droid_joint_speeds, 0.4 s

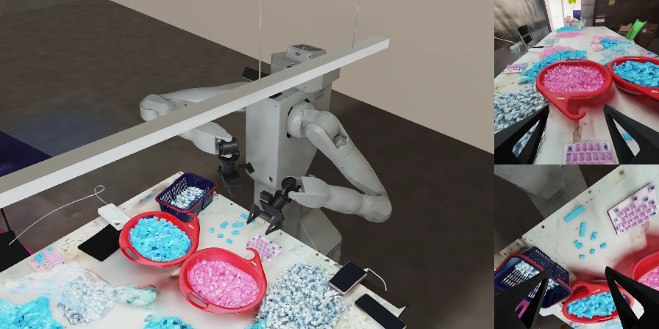R joints -92 -34 94 127 -1 -33 87, 351 16 192, 0 0 -100, 50 87 0, 89. L joints -20 39 -1 -147 54 41 -45, 442 254 188, 93 1 -36, 0 -100 -3, 89. Torso joints -431. Base. Head 0 55. Camera 1411 1082 1344, -61 -56 -56, -67 74 0

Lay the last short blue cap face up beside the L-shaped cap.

[-0.07, 0.00, 0.06, 0.00, -0.04, 0.00, -0.03, 0.00, 0.00, 0.00, 0.00, 0.00, 0.00, 0.00, 0.00, 0.01, 0.000, 0.000, 0.000, 0.000, 0.00, 0.00]
